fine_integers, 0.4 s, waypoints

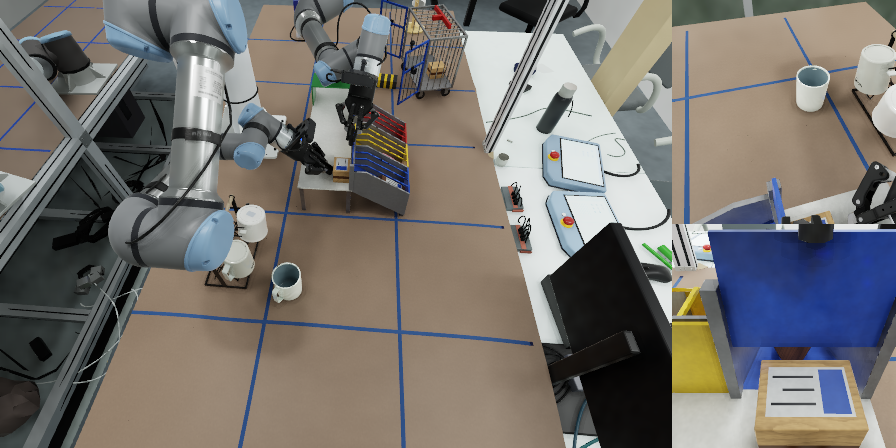R 357 -332 165, 75 -1 -67, -1 -100 0, 16. L 427 -330 307, -18 -62 -77, -96 27 0, 18. Camera 436 -1135 1007, -4 57 -82, 100 7 0
35694,-33165,16524,28620,-166,12821,1606,42665,-32975,30732,15302,-20144,5514,1773

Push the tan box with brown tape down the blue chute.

42024,-33215,16492,27532,-149,14986,1573,42785,-32790,31337,15283,-20163,5499,37
